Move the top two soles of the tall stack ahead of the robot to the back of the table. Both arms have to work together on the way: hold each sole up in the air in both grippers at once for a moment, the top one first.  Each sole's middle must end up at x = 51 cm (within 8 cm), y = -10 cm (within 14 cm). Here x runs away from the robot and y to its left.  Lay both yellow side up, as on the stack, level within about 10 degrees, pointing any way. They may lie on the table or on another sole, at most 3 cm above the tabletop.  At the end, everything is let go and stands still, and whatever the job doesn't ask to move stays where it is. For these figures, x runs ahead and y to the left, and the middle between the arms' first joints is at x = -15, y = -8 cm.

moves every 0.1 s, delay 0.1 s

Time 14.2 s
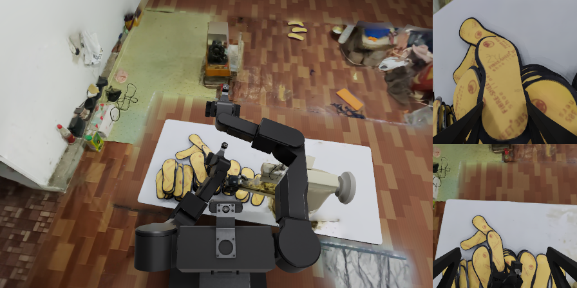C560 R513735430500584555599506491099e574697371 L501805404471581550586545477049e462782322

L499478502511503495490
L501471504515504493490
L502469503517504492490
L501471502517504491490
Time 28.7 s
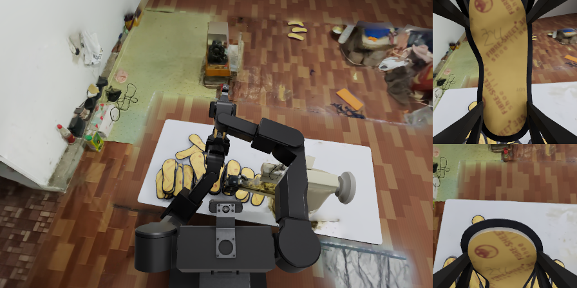C560 R513735430501584554599505491066e574696371 L511751410512535593598508485049e457779327

R500500500500500500514
R500500500500500500510
hold
hold
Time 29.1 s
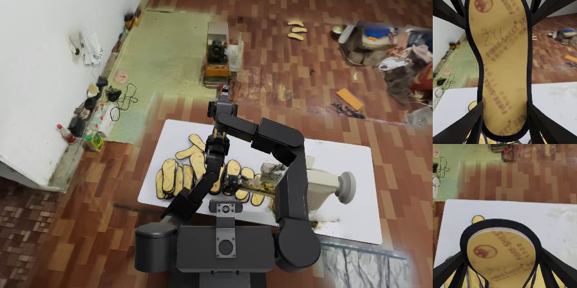C560 R513735430501584554599505491079e574696371 L510751410511535593599508485049e457779327

hold
hold
R500500500500500500521 L499512502497501500490
R500500500500500500521 L499523504493501501490
R500500500500500500511 L499533509490502502490
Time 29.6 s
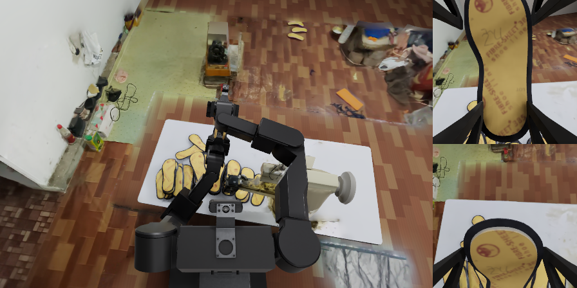C560 R513735430501584554599505491098e574696371 L511753410513538592598508483049e456779327

L498539512488503502490
L493533512490500503490
L492531514490500503490
L497534516488502503490e492491512
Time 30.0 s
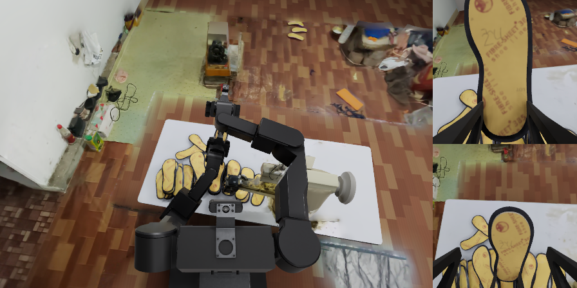C560 R513735430501584554599505491099e574696371 L513767413517552584597506477049e455779327

L494531519489501504490e492489515
L493530520490501504490
L497534518488502503490
L498535517488502503490
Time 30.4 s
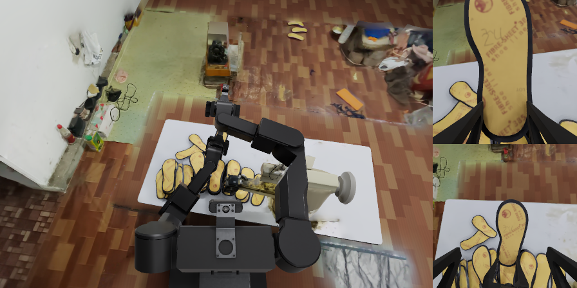C560 R513735430501584554599505491099e574696371 L513780419518565574596505472049e454776332

L498532518489501503490
L501533517489501502490
L504532515489502501490
L504533514489502502490
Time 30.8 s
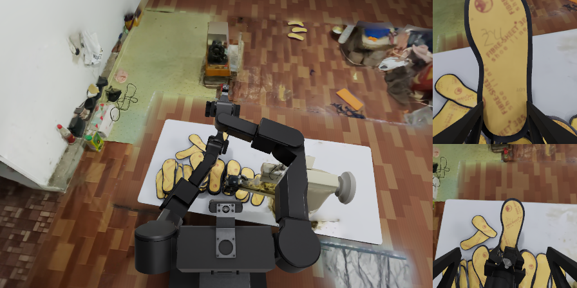C560 R513735430501584554599505491099e574696371 L513793425518577562595503468049e456772337

L504534514490501502490
L505534513490501502490
L505536510490501501490e510483519
Re500495500 L503536510491501501490e510482519
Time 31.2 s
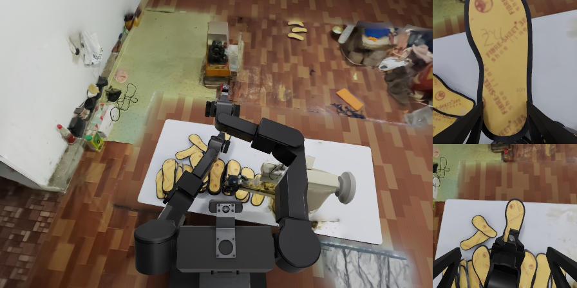C560 R513735430501584554599505491099e574696371 L516806430520584551594498466049e460768342

Re500495500 L499533509493501504490
L502523503494500502490
R501498501 L503519501496500501490
L502517502
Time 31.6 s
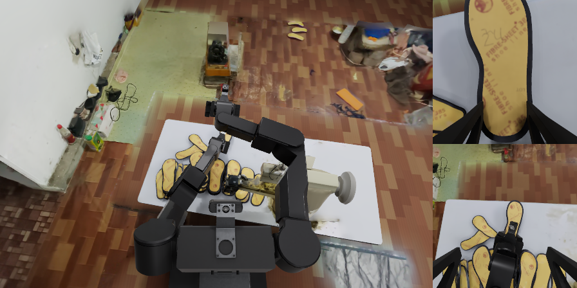C560 R513735430500584555599505491099e574696371 L516816432518588545594499465049e463763347

L501516502498500501490
L501514500
L502510501
L503507502499501500490e503491508
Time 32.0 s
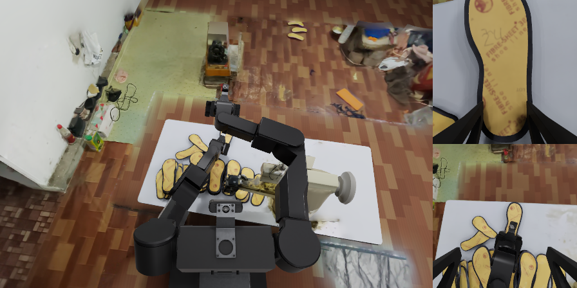C560 R513735431501584555599505491099e574695371 L516822432517588544594500465049e465761348

L503506502e503490509
L499505503
L500506501
L502507500499500500490
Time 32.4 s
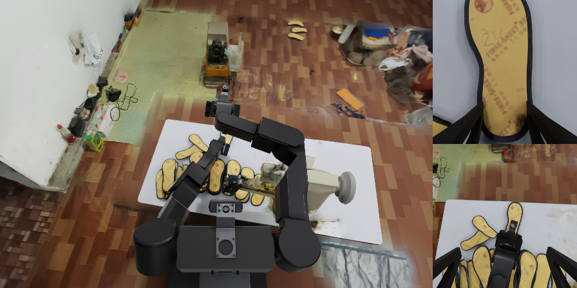C560 R513735430500584555599505491099e574695371 L516825433517589543593499464049e466759350

L503502501
L502498502
hold
hold
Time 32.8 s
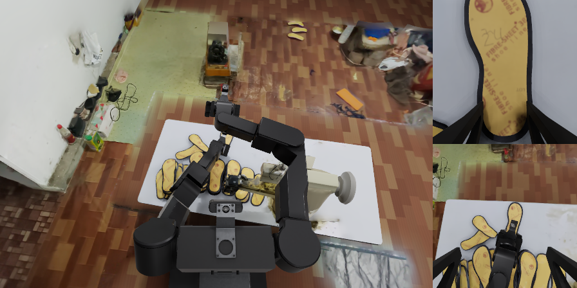C560 R513735430500584555599505491099e574695371 L516826433517589542593499464049e467759350

L502499500
L502499501
L502499501
L502499501
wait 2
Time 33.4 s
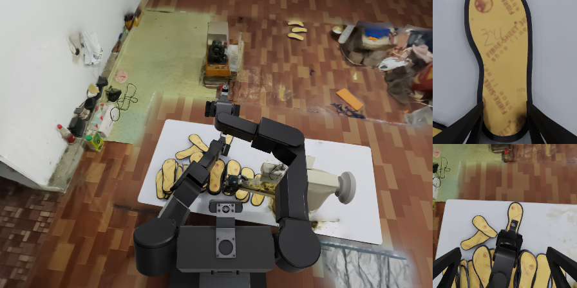C560 R513735430500584555599505491099e574695371 L517825433517589542593499464049e468759351

hold
L500500500500500500520
L500500500500500500520
L500500500500500500515
hold
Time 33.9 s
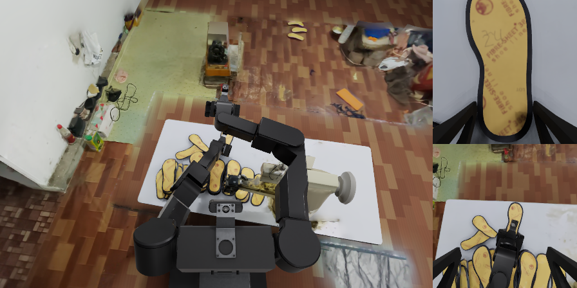C560 R513735430500584555599505491099e574695371 L517825433517589542593499464067e468759351

hold
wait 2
L499488499
L499475498
L500457499502501499509
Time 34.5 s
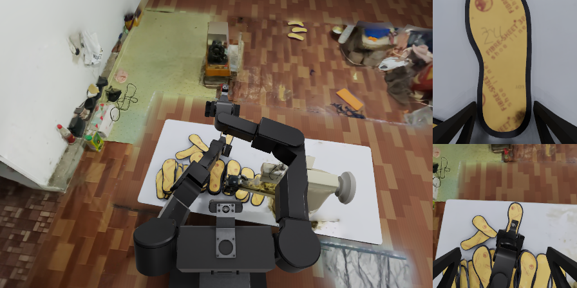C560 R513735430500584555599505491099e574695371 L518821432517590541593498464067e466759350

L493451497502500499509
L490455490504498499512
L489460483504496499509
L487472475504493498510
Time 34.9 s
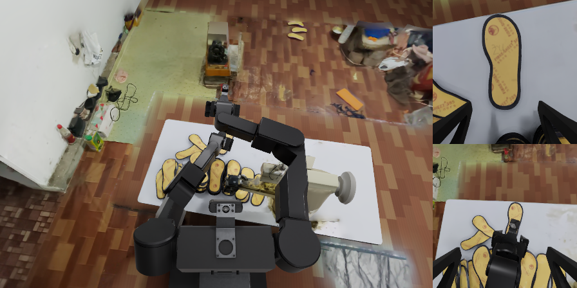C560 R513735430500584555599505491099e574695371 L515803429516589542595498468081e459763347

L484479472506491498506
L488490477503494499500e482514484
L486496476503492499500e484513483
L481497472504488500500
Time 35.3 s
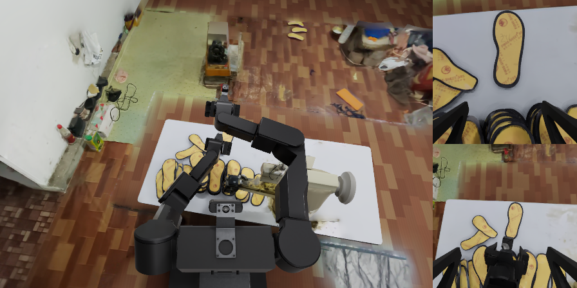C560 R513735430500584555599505491099e574695371 L510798420511587548598498481086e454770339

L484497471504491499500
L485504466502491499507
L480499468504487500507
L485499470504490499500
